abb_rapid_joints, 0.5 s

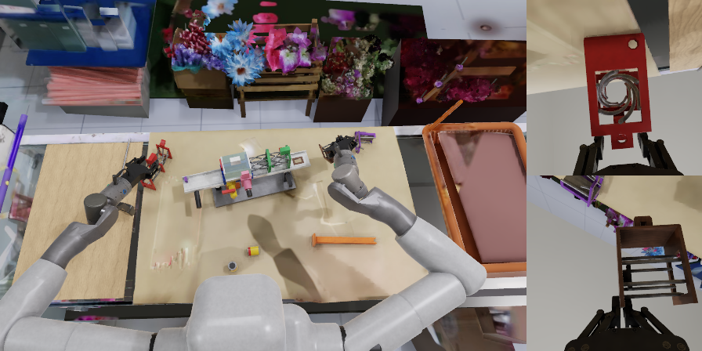R joints 84 64 -77 -111 -84 -55 46, 563 -286 189, 80 -12 -59, -22 86 -46, 4. L joints -104 80 120 -101 91 -14 0, 556 322 96, 80 -31 -51, 37 93 1, 42. Camera 41 -40 1125, 40 -1 -92, -3 -100 -1
T_ROB_R: MoveAbsJ [84.5,63.7,-76.8,-110.6,-83.6,-55.4,45.6], vmax, fine, tool0;
T_ROB_R: g_MoveTo 3.9;
T_ROB_L: MoveAbsJ [-104.5,80.5,120.4,-101.2,91.4,-13.9,0.4], vmax, fine, tool0;
T_ROB_L: g_MoveTo 42.3;

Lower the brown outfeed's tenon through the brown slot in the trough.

T_ROB_R: MoveAbsJ [86.2,65.0,-74.3,-113.0,-80.0,-54.3,42.1], vmax, fine, tool0;
T_ROB_R: g_MoveTo 0.0;
T_ROB_L: g_MoveTo 42.6;
